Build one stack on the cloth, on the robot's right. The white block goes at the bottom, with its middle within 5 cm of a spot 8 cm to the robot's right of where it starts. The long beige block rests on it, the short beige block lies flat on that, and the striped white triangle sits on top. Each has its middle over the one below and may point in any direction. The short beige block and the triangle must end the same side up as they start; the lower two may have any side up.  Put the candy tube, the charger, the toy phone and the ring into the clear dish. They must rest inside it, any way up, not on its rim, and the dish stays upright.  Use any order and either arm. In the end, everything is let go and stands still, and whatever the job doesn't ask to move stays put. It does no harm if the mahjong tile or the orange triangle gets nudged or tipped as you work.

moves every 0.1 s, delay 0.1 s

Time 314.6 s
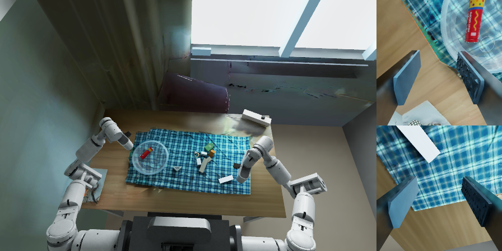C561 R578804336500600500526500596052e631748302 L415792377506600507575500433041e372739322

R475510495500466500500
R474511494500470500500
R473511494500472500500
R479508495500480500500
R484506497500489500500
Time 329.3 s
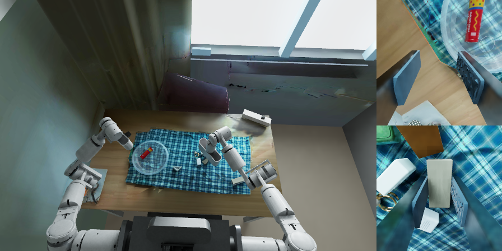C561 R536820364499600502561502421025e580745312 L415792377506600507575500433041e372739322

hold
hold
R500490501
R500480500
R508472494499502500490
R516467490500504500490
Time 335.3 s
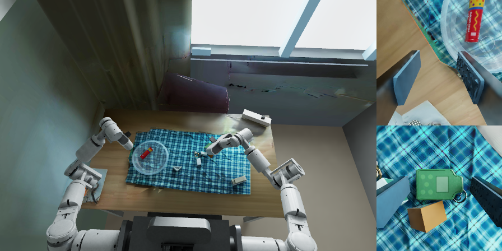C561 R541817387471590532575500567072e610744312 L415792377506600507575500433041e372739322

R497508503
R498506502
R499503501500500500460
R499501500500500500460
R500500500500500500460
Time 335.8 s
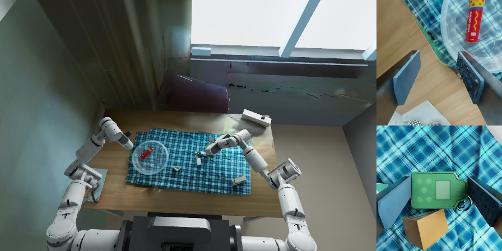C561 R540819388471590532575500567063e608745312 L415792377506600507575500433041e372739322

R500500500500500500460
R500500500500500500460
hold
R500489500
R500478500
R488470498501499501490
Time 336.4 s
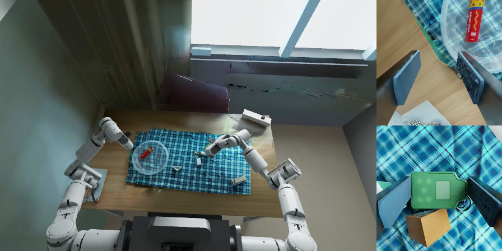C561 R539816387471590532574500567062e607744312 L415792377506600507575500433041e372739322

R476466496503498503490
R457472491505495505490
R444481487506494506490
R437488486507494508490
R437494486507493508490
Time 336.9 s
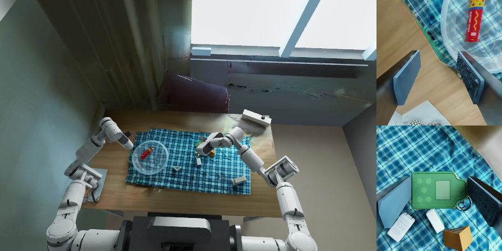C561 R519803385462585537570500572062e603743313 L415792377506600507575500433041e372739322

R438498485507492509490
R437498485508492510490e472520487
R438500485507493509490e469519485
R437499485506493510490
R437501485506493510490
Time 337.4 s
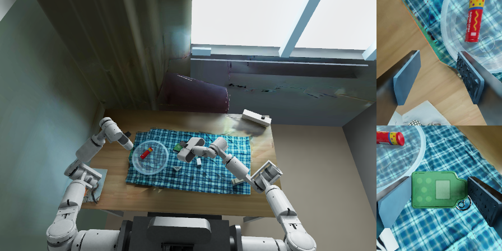C561 R483801378442570542558500581062e586751308 L415792377506600507575500433041e372739322

R437503485505494509490
R440507485504495508490
R443511486503495507490
R461517489502497505490
R477520493501499504490
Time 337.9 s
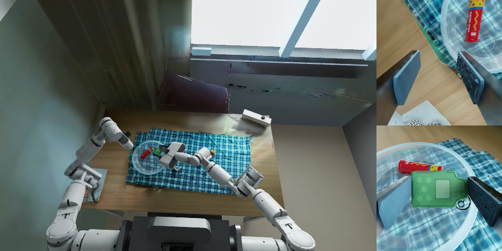C561 R456805374430558542551499586062e569753302 L415792377506600507575500433041e372739322

R490520497
R498517499
R499510500
R500508500
R500503500499500500514
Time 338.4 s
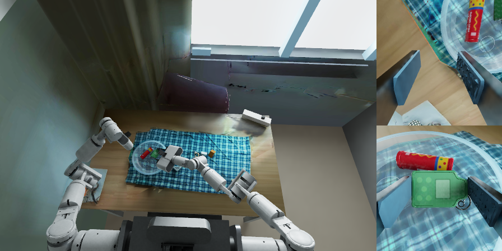C561 R452814373429556542550499587062e562754298 L415792377506600507575500433041e372739322

R500502499499500500513
R499500500500500500510
hold
hold
hold
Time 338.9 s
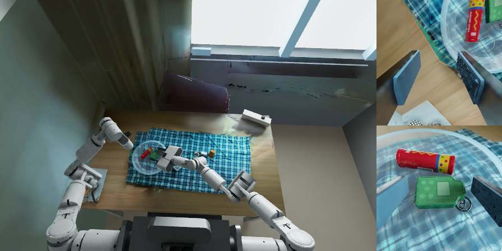C561 R452815373429557541550500586075e562753298 L415792377506600507575500433041e372739322

hold
R500490500
R500480500
R509479495500497496500
R519483490498495493500
R531490485496491488492
R538495480493488483492
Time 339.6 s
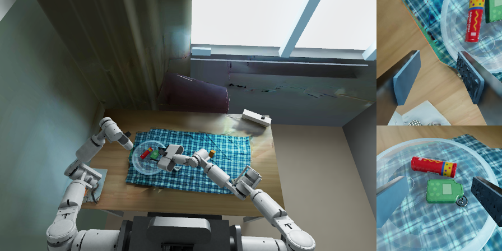C561 R456807368431563535545500589073e569751303 L415792377506600507575500433041e372739322

R540498479493487480488
R540498478494487479490
R540499478495487479487
R540499478496486479490
R538499478497488481495
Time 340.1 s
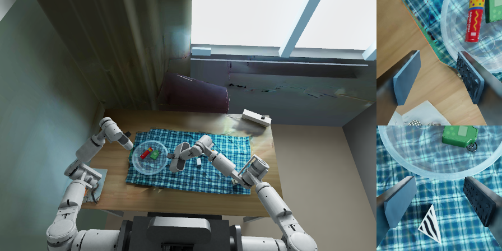C561 R478807356454588511523500597054e573740312 L415792377506600507575500433041e372739322

R535499479498490483500
R526504486499493489500
R516506492500496494500
R507504495500498497500
R502501499
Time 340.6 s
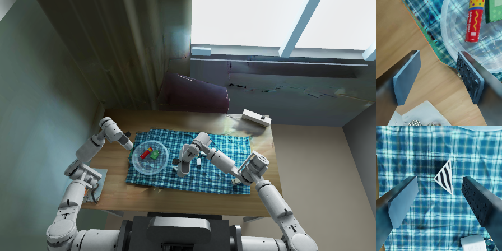C561 R491808347473596503509500600052e572734314 L415792377506600507575500433041e372739322

hold
hold
R499507503500497500500
R498513505500494500500
R496517503500495500500
R494520501500496500500
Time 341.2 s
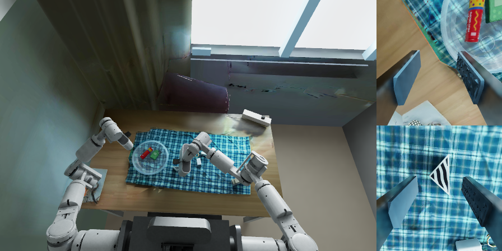C561 R491812349474597501502499600052e570734313 L415792377506600507575500433041e372739322

R495517500
R496513499
R497509499
R498506500
R499503500500500500460
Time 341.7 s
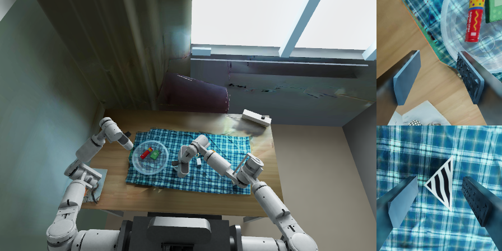C561 R489819349474597501500499600052e567735312 L415792377506600507575500433041e372739322

R499502500500500500460
R500501500500500500460
R500500500500500500472
R500500500500500500473
R500500500500500500473
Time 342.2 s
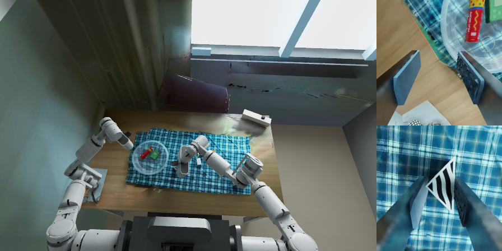C561 R489819349474597501500499600028e567735312 L415792377506600507575500433041e372739322

R500490500
R500480500
R509471499500499500490
R519465498500498500490
R538470496500496500490
R552477494500495500490
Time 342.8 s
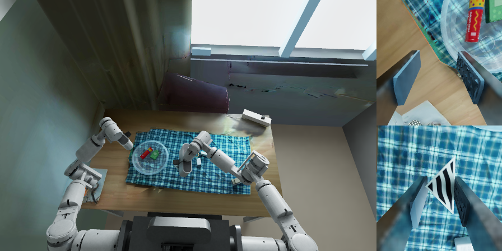C561 R496805346473596499496500600028e578734315 L415792377506600507575500433041e372739322

R561486493500496500490
R563491493500495500490
R563496493500495499490
R563499492500495499490e555509493
R563500492499494500490e555509488
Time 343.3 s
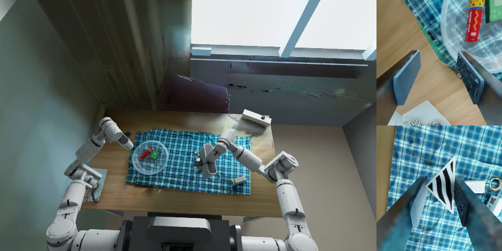C561 R525800342474597498487499599028e606735316 L415792377506600507575500433041e372739322

R563501492499494500490
R563501491500495499490
R562501491500495499490
R562500492500495500490
R563500492500496500490
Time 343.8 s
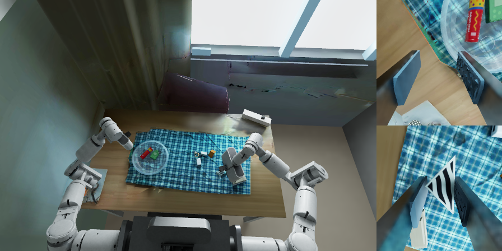C561 R561800335475597494474500597028e636736305 L415792377506600507575500433041e372739322

R558503492500497500490
R552506492500497500490
R535511495
R521515497
R509515498
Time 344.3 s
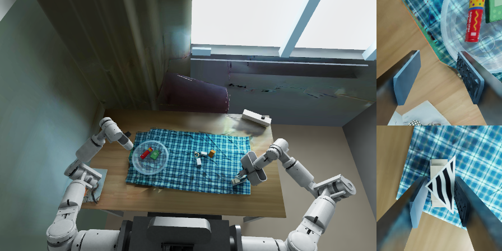C561 R582803331475597493470499595028e652733294 L415792377506600507575500433041e372739322

R503514499
R500510500
R500507500
R500504500500500500516
R500502500500499500516
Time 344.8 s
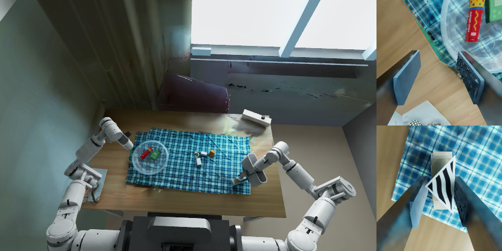C561 R583809331475597493471499596029e653735292 L415792377506600507575500433041e372739322

R500500500500500500512
hold
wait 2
R500489500
R500479500
R489478504500506501500
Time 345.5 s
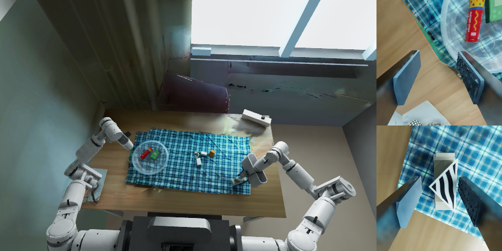C561 R583807330475597492470500595043e653735292 L415792377506600507575500433041e372739322

R479482507499512502500
R467489511499519504500
R460494514500525506500
R460496514501528506500
R462498512501529506500
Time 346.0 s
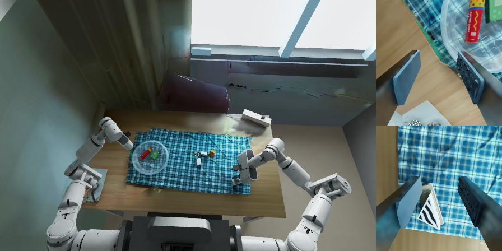C561 R569799336468595502505500600043e648735296 L415792377506600507575500433041e372739322

R463500512502529507500
R464500512502530507500
R464500512503530506500
R464499512504530505500
R464499512505530505500
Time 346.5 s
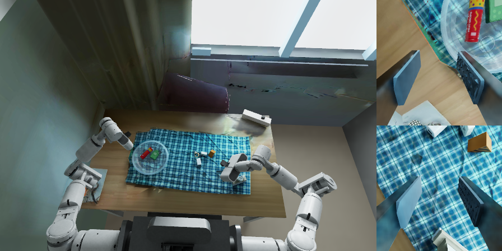C561 R548799345466589529565500576043e636745300 L415792377506600507575500433041e372739322

R464500511505529504500e455515513
R462502511505529504500e445515513
R461503513506528503500
R463511511506525502500
R465517509505522502500
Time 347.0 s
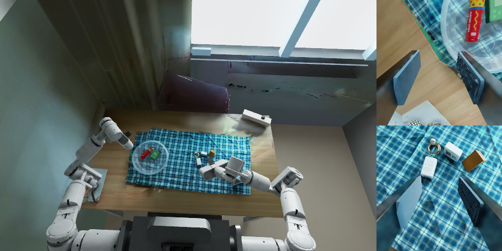C561 R530801353483583553595500531043e611754305 L415792377506600507575500433041e372739322

R479518505503515501500
R490517501502509500500
R497510500501504500500e493501499
R498503499e500497503
hold
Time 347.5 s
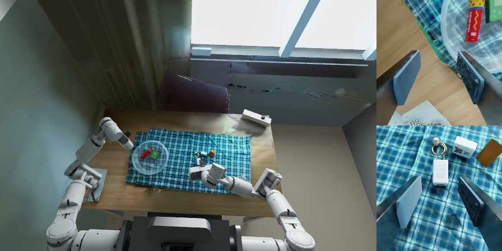C561 R523809353490582557599500516043e596759302 L415792377506600507575500433041e372739322

hold
hold
R499506508500501500500
R498513515500502500500
R498518516
R497521515
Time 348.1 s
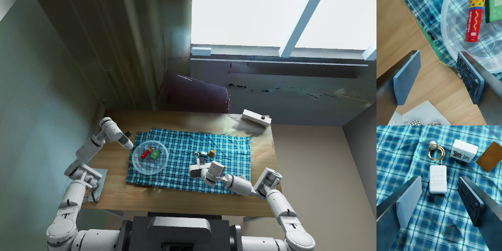C561 R523813359492581558599500514043e596759302 L415792377506600507575500433041e372739322

R498517511
R498512507
R499508505
R499506504
R499503502500501500460
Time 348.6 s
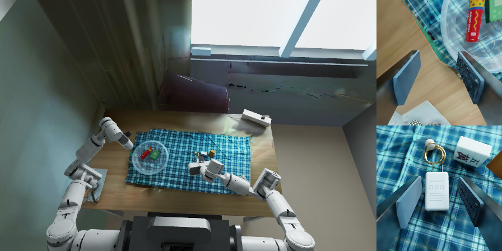C561 R523819364492581557599500514043e595760301 L415792377506600507575500433041e372739322

R500501501500501500460
R500500500500500500468
R500500500500500500476
R500500500500500500476
R500500500500500500476
R500489500
R499478500
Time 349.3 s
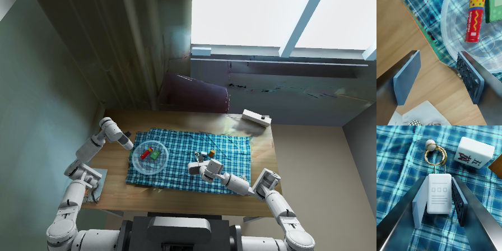C561 R523819363492582557599500513025e594759302 L415792377506600507575500433041e372739322

R487471499501494501490
R475467498503490501490
R460474496505485501490
R448482494506481502490
R445490493506479503490
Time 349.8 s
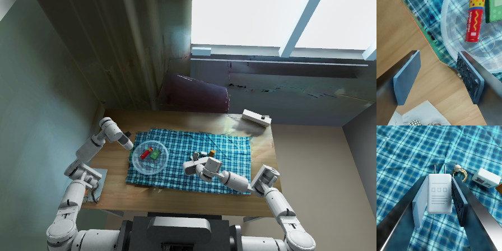C561 R507805362478578559594500534025e591755305 L415792377506600507575500433041e372739322

R445494493506478504490
R447497493506478504490
R447498493506477505490
R447499493505477506490
R447499493505477506490e489498499
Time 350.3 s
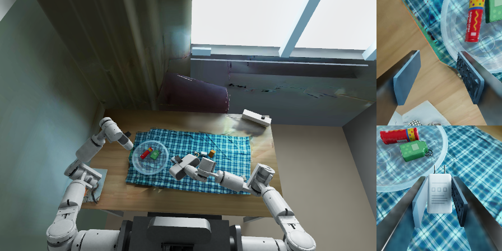C561 R481803360451569553574500567025e586754306 L415792377506600507575500433041e372739322

R446500493504478506490e482496499
R445502493503479507490
R447507492502482506490
R449511493501485505490
R463516494500489504490
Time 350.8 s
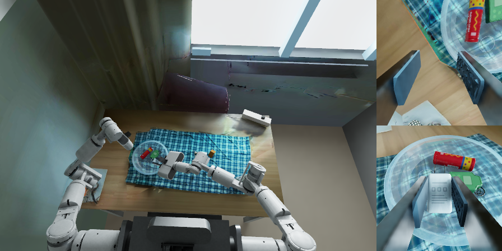C561 R450807357426560532538498592025e575751305 L415792377506600507575500433041e372739322

R478519497499494504490
R490519497499498502490
R498516498
R499510499
R500508500
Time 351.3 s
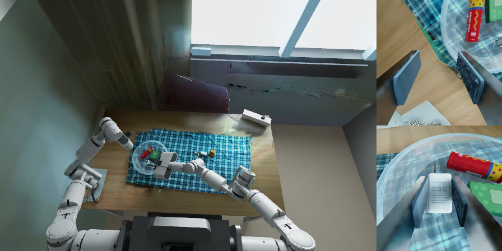C561 R445814357423557528534499594025e564752300 L415792377506600507575500433041e372739322

R500503500499500500514
R500502500499500500513
R500501500500500500509e499504496
hold
hold
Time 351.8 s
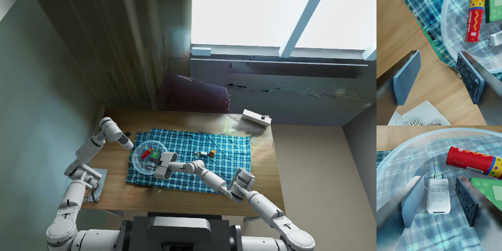C561 R444815357423557528534499594037e562753298 L415792377506600507575500433041e372739322

hold
hold
hold
R500490500
R500479500
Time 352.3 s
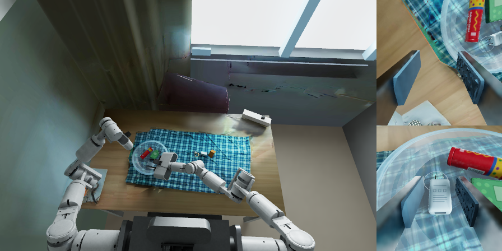C561 R444814356423557527534501594037e564753300 L415792377506600507575500433041e372739322

R510479504500500498500
R521483507500501496500
R538490512499502491504
R550495515497502487500
R556497518496503485507
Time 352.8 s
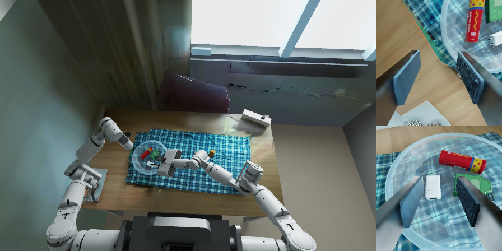C561 R458807359430567526537501593040e575747308 L415792377506600507575500433041e372739322

R556499517495504484505e519483516
R555500517495505483506e512482513
R554500516494505483500
R554499516493504483500
R553499516492505483500
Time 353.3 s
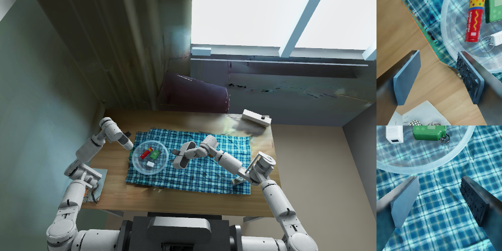C561 R485807365454586522543500590049e582737315 L415792377506600507575500433041e372739322

R553499516493505484500
R554499516493504485500
R552499514494504488500
R548498513495503490500
R534502510496502493500
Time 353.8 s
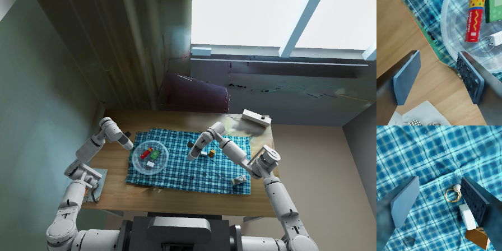C561 R514808372480597512550500586049e582726319 L415792377506600507575500433041e372739322

R521505507498502496500
R510504503e501505499
R502501500
hold
hold
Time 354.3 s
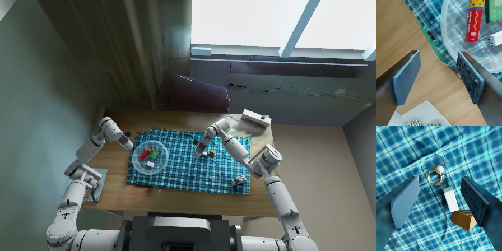C561 R521808375485598510552500585049e582725320 L415792377506600507575500433041e372739322

hold
R500507497500497500500
R499514494500493500500
R497520496500494500500
R496524499500496500500
R496520500
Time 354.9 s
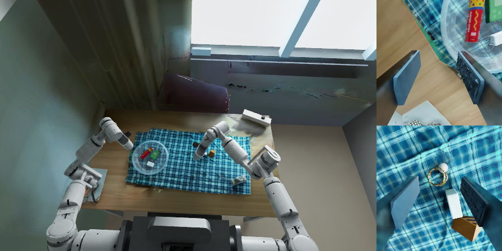C561 R521814373484598509545499589049e582727319 L415792377506600507575500433041e372739322

R497514501
R498509501
R498507500
R499504500500500500460
R500501500500500500460
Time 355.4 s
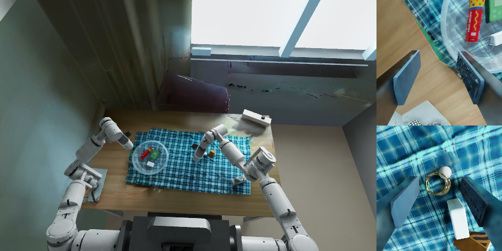C561 R520820374484598509545499590044e578729317 L415792377506600507575500433041e372739322

R500500500500500500461
R499500500500500500472
R500500500500500500472
R500500500500500500472
hold
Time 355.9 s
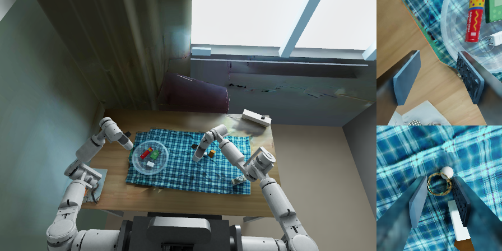C561 R520821374484598509545499590029e578729318 L415792377506600507575500433041e372739322

R500490500
R500480500
R491473497501499503490
R483468496502499505490
R467474492503498507490
R453480488504497510490
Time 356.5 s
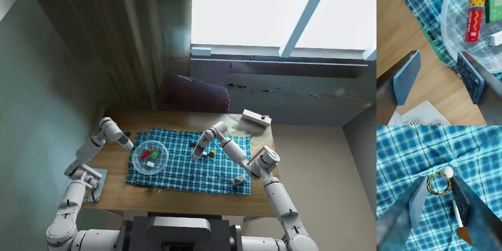C561 R513808372478597511543499590029e581728318 L415792377506600507575500433041e372739322

R446488486505497512490
R445494485505497513490
R444497484505497513490
R445500484505497513490e487524487
R445503484504497513490e483525484
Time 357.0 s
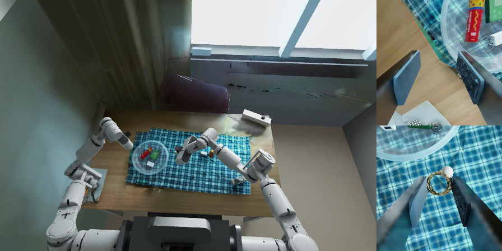C561 R483804366455587519538499592029e576734315 L415792377506600507575500433041e372739322

R444505484504497513490
R450510486503498511490
R457515487502498508490
R473519491501499505490
R486521495501499503490
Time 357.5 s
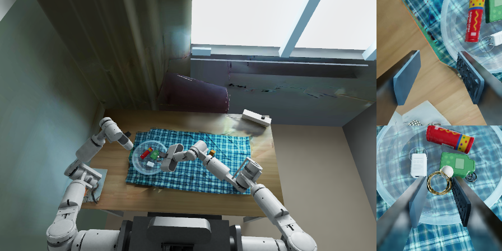C561 R460808361441577522534500594029e567742308 L415792377506600507575500433041e372739322

R495518498
R498514499
R499509500
R500507499
R500503499500500500514
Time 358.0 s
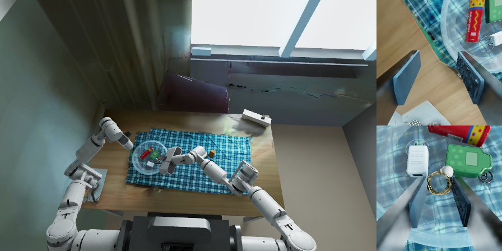C561 R458817360439576522534499594029e563745305 L415792377506600507575500433041e372739322

R500502500500501500513
R500500500500500500509
hold
hold
hold
